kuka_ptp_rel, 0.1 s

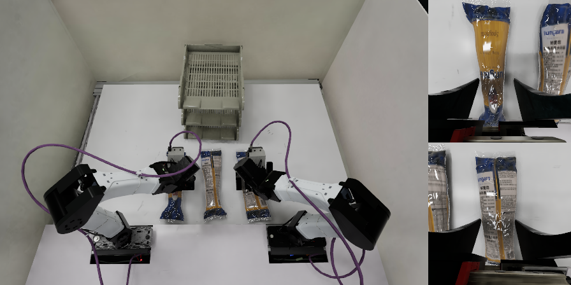R joints 48 74 27 -15 29 38, 210 -164 32, 64 0 -77, 3 -100 3, 85. L joints -54 83 37 -23 -29 -49, 205 126 30, 56 3 -83, 2 -100 -3, 85. Camera -161 -12 944, 51 -1 -86, -1 -100 0

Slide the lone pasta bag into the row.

R: PTP_REL {A1 2.64, A2 -3.04, A3 -1.22, A4 -0.47, A5 3.34, A6 0.95}
R: GRIP(85.2)
L: PTP_REL {A1 2.98, A2 0.28, A3 5.97, A4 -7.30, A5 4.05, A6 1.78}
L: GRIP(85.2)
